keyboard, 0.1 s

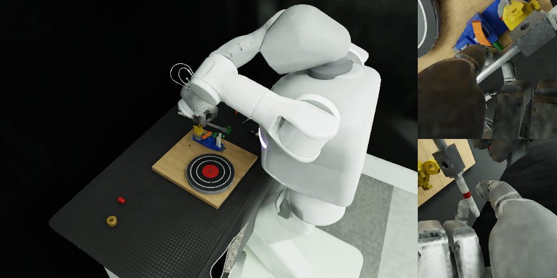R -51 902 1096, -24 40 -88, 22 -86 -45, 21, tips -41 -82 195, -38 -108 194, -21 -77 97, -3 -80 91, 17 -87 79. L 0 940 1023, -20 97 12, 48 0 88, 10, tips -40 91 190, -39 107 190, -20 80 101, 0 82 92, 19 85 84. Camera 1086, 1 71 70, 100 -1 0

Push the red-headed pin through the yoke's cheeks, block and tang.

R> x1 L> a1 f8 w1 x10
